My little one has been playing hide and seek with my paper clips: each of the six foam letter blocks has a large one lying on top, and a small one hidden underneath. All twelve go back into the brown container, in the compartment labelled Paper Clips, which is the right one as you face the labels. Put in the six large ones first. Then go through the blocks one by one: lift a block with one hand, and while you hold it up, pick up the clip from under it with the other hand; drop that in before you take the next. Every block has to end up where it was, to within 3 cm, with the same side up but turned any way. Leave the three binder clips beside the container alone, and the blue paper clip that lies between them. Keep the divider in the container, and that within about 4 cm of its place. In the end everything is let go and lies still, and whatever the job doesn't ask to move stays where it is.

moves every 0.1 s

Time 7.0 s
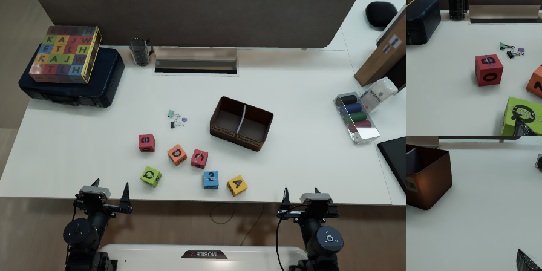C565 R573695295502527596600501498087 L428692299511524596599501488088

R494501501497499496460 L502501501496499497460
R488502502494498493460 L505502503492498495460
R483500504491497488460 L506502505487495492460
R481497506490497485471 L506501506485493490471
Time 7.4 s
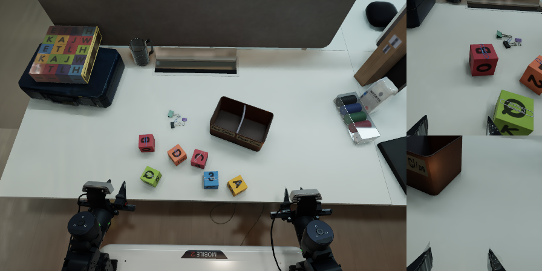C565 R567698295500538592599491504037 L431694300512537592599492490038

R479497506490496484483 L506501506484491489483
R480497506490495484494 L507503506483490488494
R479498506489494485500 L507504505483489489500
R479501505488493485500 L507505505483488489500
